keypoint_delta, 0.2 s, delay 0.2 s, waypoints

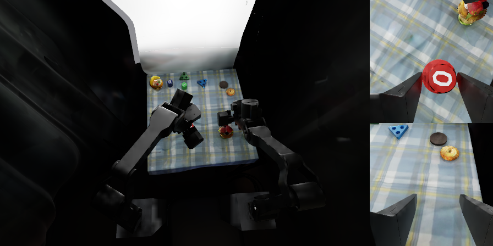R 218 804 384, -11 69 71, 99 0 15, 50. L 10 730 279, 34 91 23, 55 0 -83, 40. Camera 875, -1 93 38, 100 1 0

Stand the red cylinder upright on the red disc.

R501500500495499500504500500 L499477499498498505504498498
